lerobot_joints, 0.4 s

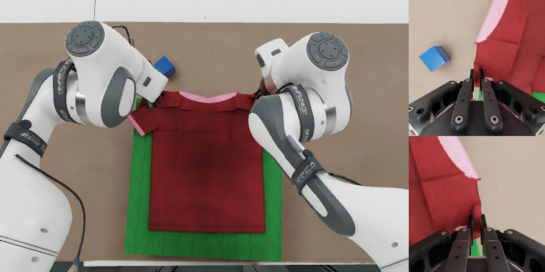R joints 20 21 -2 -97 8 124 -57, 636 -156 124, 5 16 -99, 95 -31 0, 11. L joints -40 27 19 -88 -20 118 70, 653 130 123, 3 -17 -99, -99 -16 0, 11. Camera 431 -11 863, 12 1 -99, 0 -100 -1
{"right_j1.pos": 19.7, "right_j2.pos": 21.0, "right_j3.pos": -2.2, "right_j4.pos": -96.5, "right_j5.pos": 8.1, "right_j6.pos": 123.8, "right_j7.pos": -56.7, "right_grip.pos": 13, "left_j1.pos": -40.4, "left_j2.pos": 27.4, "left_j3.pos": 19.1, "left_j4.pos": -88.2, "left_j5.pos": -20.4, "left_j6.pos": 118.2, "left_j7.pos": 69.6, "left_grip.pos": 13}

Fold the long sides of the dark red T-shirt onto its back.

{"right_j1.pos": 19.7, "right_j2.pos": 21.0, "right_j3.pos": -2.2, "right_j4.pos": -96.5, "right_j5.pos": 8.1, "right_j6.pos": 123.7, "right_j7.pos": -56.7, "right_grip.pos": 0, "left_j1.pos": -40.4, "left_j2.pos": 27.4, "left_j3.pos": 19.1, "left_j4.pos": -88.2, "left_j5.pos": -20.4, "left_j6.pos": 118.2, "left_j7.pos": 69.6, "left_grip.pos": 0}
